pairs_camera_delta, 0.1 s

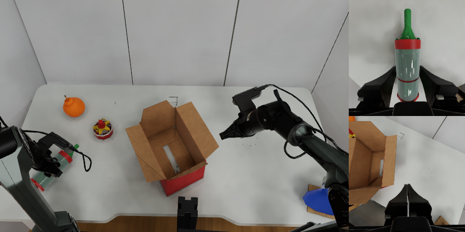R 189 42 943, -21 22 95, 90 -35 27, 0. L -422 180 1055, 8 49 87, 83 45 -34, 56. Camera 980, 0 -62 -79

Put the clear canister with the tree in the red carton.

R: position x=+0 y=+0 z=+0 | L: position x=+7 y=-27 z=-31 rotation rx=+0.2 ry=-0.5 rz=-1.1 grip=-41
